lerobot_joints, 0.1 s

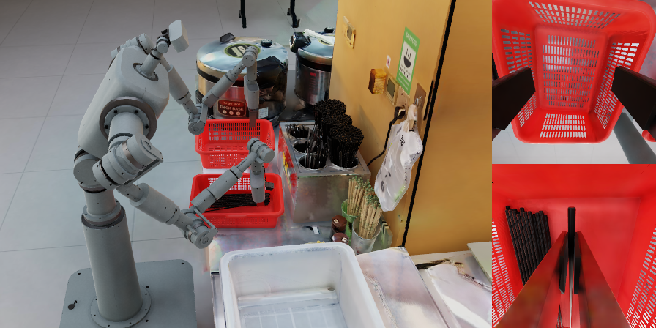R joints 160 -105 -113 -77 8 104 39, 434 2 62, 12 17 -98, -13 -97 -19, 5. L joints -151 -89 101 -114 -10 140 -17, 456 412 197, 0 -1 -100, 0 -100 1, 88. Camera 168 -1551 1320, 11 82 -56, 99 -13 0
{"right_j1.pos": 160.0, "right_j2.pos": -104.8, "right_j3.pos": -113.4, "right_j4.pos": -77.1, "right_j5.pos": 8.2, "right_j6.pos": 104.3, "right_j7.pos": 38.7, "right_grip.pos": 6, "left_j1.pos": -151.5, "left_j2.pos": -89.4, "left_j3.pos": 101.5, "left_j4.pos": -114.1, "left_j5.pos": -9.7, "left_j6.pos": 140.3, "left_j7.pos": -17.3, "left_grip.pos": 100}

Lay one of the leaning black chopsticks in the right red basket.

{"right_j1.pos": 159.7, "right_j2.pos": -104.8, "right_j3.pos": -114.1, "right_j4.pos": -76.3, "right_j5.pos": 7.6, "right_j6.pos": 103.0, "right_j7.pos": 38.9, "right_grip.pos": 1, "left_j1.pos": -151.7, "left_j2.pos": -89.5, "left_j3.pos": 101.6, "left_j4.pos": -114.1, "left_j5.pos": -9.7, "left_j6.pos": 140.4, "left_j7.pos": -17.4, "left_grip.pos": 100}
